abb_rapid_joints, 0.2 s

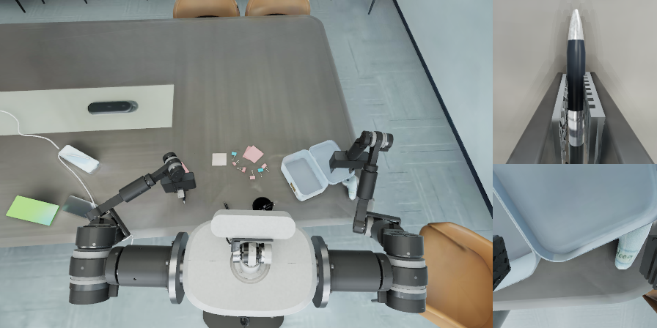R joints -69 75 100 -107 14 129 -6, 489 -422 150, 3 0 -100, 0 -100 0, 80. L joints -108 -69 144 -106 -37 101 110, 403 308 15, -16 -4 -99, -20 98 -1, 9. Camera -109 20 1345, 46 -1 -89, 2 -100 2
T_ROB_R: MoveAbsJ [-68.6,75.4,99.5,-107.5,13.7,129.3,-5.7], vmax, fine, tool0;
T_ROB_R: g_MoveTo 80.0;
T_ROB_L: MoveAbsJ [-108.1,-68.6,144.1,-105.6,-36.7,101.5,110.1], vmax, fine, tool0;
T_ROB_L: g_MoveTo 9.0;

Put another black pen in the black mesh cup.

T_ROB_L: MoveAbsJ [-108.1,-68.8,144.0,-105.5,-36.6,101.8,110.2], vmax, fine, tool0;
T_ROB_L: g_MoveTo 0.0;
